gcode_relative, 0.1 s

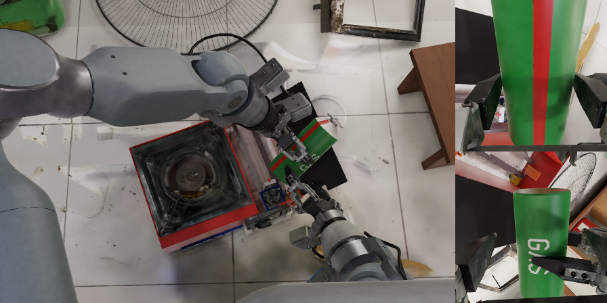R 345 -89 232, 80 27 -54, 21 72 67, 86. L 398 -98 230, -16 -58 -80, -83 -37 43, 64. Camera 105 62 1183, 30 -1 -96, -2 -100 0

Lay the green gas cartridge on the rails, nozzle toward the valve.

T1 G91 G1 X-3.9 Y-1.4 Z1.5 A-0.4 B0.3 C0.6 S85.9
T2 G91 G1 X1.4 Y0.4 Z0.0 A0.2 B-0.2 C-0.3 S22.5
